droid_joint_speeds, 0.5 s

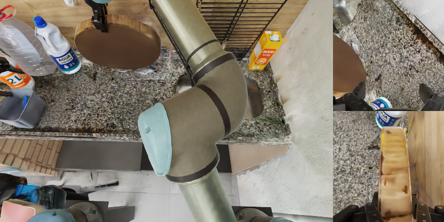R joints 121 -39 23 -89 -92 121, 680 251 314, 24 11 -96, 97 0 25, 50. L joints 118 -96 113 -120 -123 -24, 425 515 272, 39 -40 -83, -63 54 -56, 87. Camera 87 -6 745, 46 2 -89, 3 -100 -1

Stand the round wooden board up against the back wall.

[0.00, -0.01, 0.02, -0.01, 0.01, 0.00, 0.88, 0.00, 0.00, 0.00, 0.00, 0.00, 0.00, 0.00]
